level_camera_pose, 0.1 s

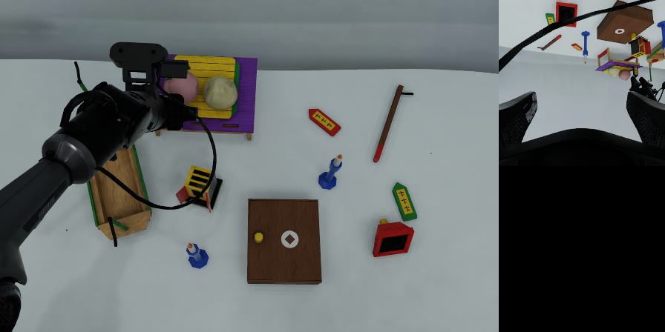R 270 490 -73, -24 53 81, -96 1 -29, 100. L -146 635 345, 3 86 51, -100 0 6, 47. Camera 791, 0 93 36, 100 0 0
R568622232476553581404501471100 L463659336503586551400500506047

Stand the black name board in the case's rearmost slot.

L463662338503587550400500505046
